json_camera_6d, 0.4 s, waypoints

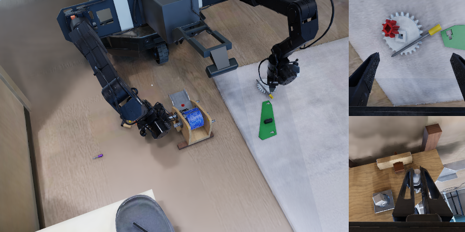R -32 11 1218, 37 9 92, -37 -90 24, 10. L 453 -163 1274, 26 32 91, -15 95 -29, 92. Camera 1129, 0 -52 -86
{"right": {"position": [-0.032, 0.011, 1.218], "rotation": [-0.852, 0.430, 0.298, -0.370, -0.898, 0.240], "gripper": 0.010}, "left": {"position": [0.453, -0.163, 1.274], "rotation": [0.955, 0.060, -0.290, -0.148, 0.946, -0.289], "gripper": 0.092}}

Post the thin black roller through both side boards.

{"right": {"position": [-0.027, 0.009, 1.219], "rotation": [-0.852, 0.431, 0.297, -0.370, -0.898, 0.239], "gripper": 0.000}, "left": {"position": [0.453, -0.163, 1.274], "rotation": [0.955, 0.060, -0.291, -0.148, 0.946, -0.290], "gripper": 0.093}}
